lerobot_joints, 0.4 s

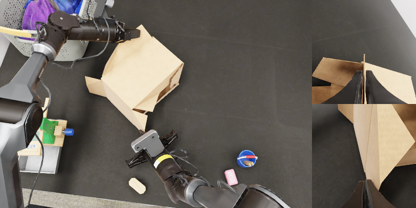R joints 61 119 -46 27 -38 -13, 293 57 49, 65 55 -53, 64 -77 0, 0. L joints -1 135 -116 -64 57 48, 563 107 177, 38 -77 -50, -53 -63 57, 3. Camera 85 -12 854, 36 4 -93, 12 -99 0
{"right_j1.pos": 60.7, "right_j2.pos": 118.7, "right_j3.pos": -45.5, "right_j4.pos": 27.4, "right_j5.pos": -37.7, "right_j6.pos": -13.2, "right_grip.pos": 0, "left_j1.pos": -1.3, "left_j2.pos": 135.4, "left_j3.pos": -115.5, "left_j4.pos": -64.0, "left_j5.pos": 57.2, "left_j6.pos": 48.4, "left_grip.pos": 3}

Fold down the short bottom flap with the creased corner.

{"right_j1.pos": 51.2, "right_j2.pos": 121.3, "right_j3.pos": -49.0, "right_j4.pos": 13.7, "right_j5.pos": -37.7, "right_j6.pos": -6.9, "right_grip.pos": 0, "left_j1.pos": -1.5, "left_j2.pos": 135.4, "left_j3.pos": -115.4, "left_j4.pos": -64.4, "left_j5.pos": 57.5, "left_j6.pos": 48.0, "left_grip.pos": 0}
